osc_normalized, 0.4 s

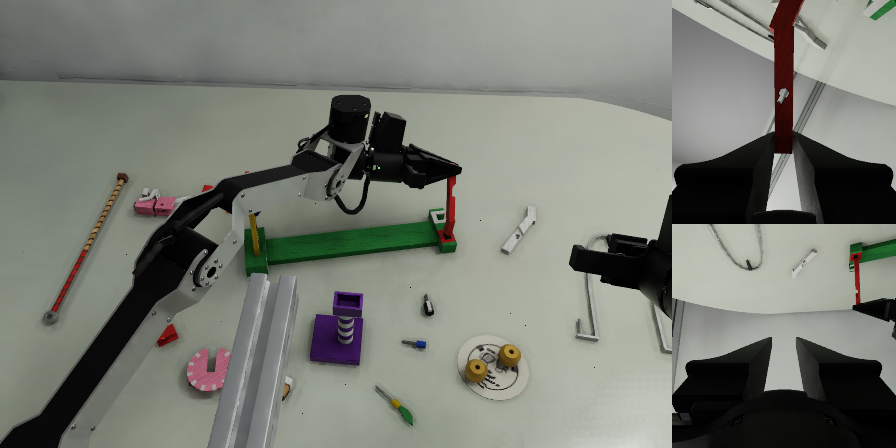R 259 -325 269, 81 -11 -57, 14 99 0, 24. L 516 -170 141, 15 -98 -16, 88 20 -42, 14. Camera -122 -37 708, 66 5 -75, 8 -100 0

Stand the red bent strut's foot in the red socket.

[0.000, 0.000, 0.000, 0.000, 0.000, 0.000, 0.47, -0.003, 0.011, -0.037, 0.000, 0.000, 0.000, 1.00]
